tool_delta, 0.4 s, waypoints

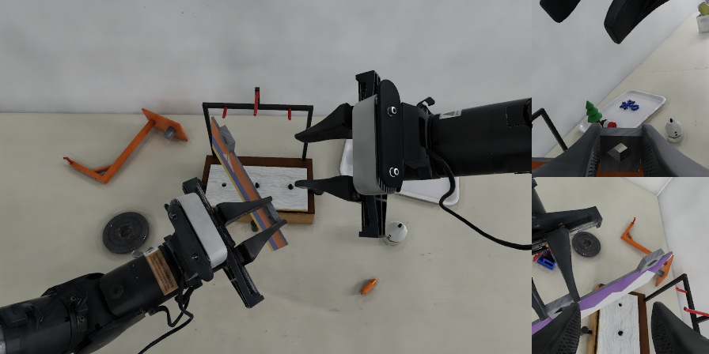R 49 292 231, -79 53 29, 2 -46 89, 48. L 3 373 206, 82 11 56, 50 35 -79, 28. Camera 628, 0 81 58, 100 0 0

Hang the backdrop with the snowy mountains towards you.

R511498510505504494501 L505534466468507515472
